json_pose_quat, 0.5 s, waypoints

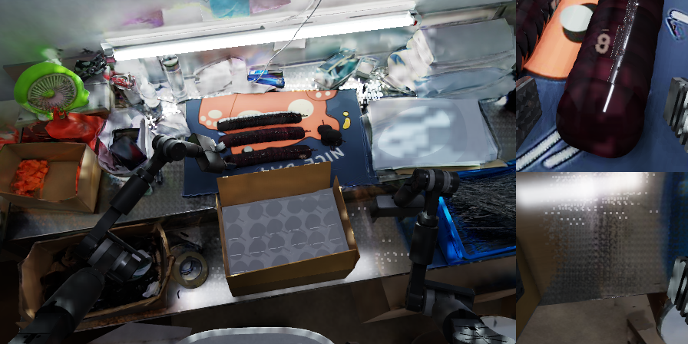R 476 -436 173, 0 0 -100, -1 -100 0, 80. L 713 92 187, 23 -63 -74, -90 -42 7, 69. Camera 53 -19 1314, 47 0 -88, -2 -100 -2
{"right": {"position": [0.476, -0.436, 0.173], "rotation": [0.000, 1.000, -0.004, -0.001], "gripper": 0.080}, "left": {"position": [0.713, 0.092, 0.187], "rotation": [0.222, 0.794, -0.490, 0.284], "gripper": 0.069}}

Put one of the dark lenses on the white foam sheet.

{"left": {"position": [0.710, 0.096, 0.174], "rotation": [0.221, 0.794, -0.490, 0.284], "gripper": 0.067}}
